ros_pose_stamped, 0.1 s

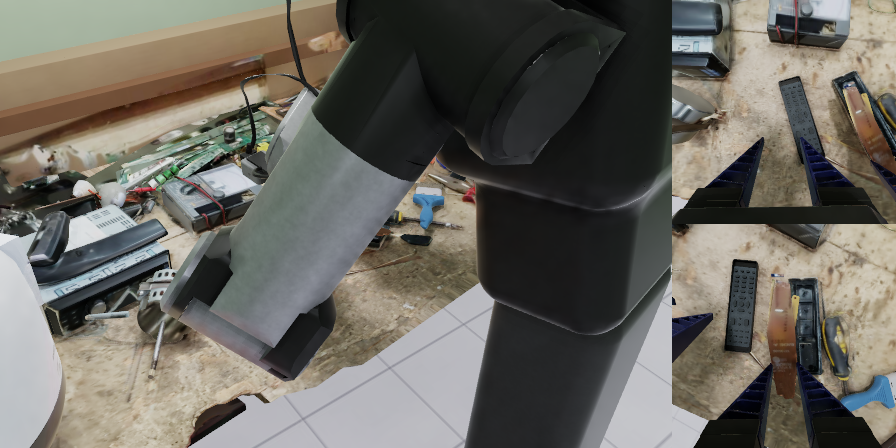R 307 -49 61, 35 14 -93, 36 -93 0, 35. L 336 99 62, 49 -2 -87, -3 -100 1, 55. Camera -225 549 637, 57 -58 -59, -71 -70 0
right_pose: {position: {x: 0.3068, y: -0.0494, z: 0.0607}, orientation: {x: -0.965, y: -0.181, z: -0.187, w: 0.038}}
right_gripper: {position: 0.0347}
left_pose: {position: {x: 0.3364, y: 0.0985, z: 0.0620}, orientation: {x: 0.968, y: -0.012, z: 0.252, w: 0.006}}
left_gripper: {position: 0.0552}

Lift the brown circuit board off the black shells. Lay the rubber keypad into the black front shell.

right_pose: {position: {x: 0.3167, y: -0.0170, z: 0.0596}, orientation: {x: -0.967, y: -0.169, z: -0.190, w: 0.032}}
right_gripper: {position: 0.0000}
left_pose: {position: {x: 0.3285, y: 0.1288, z: 0.0626}, orientation: {x: 0.959, y: -0.080, z: 0.271, w: 0.021}}
left_gripper: {position: 0.0564}
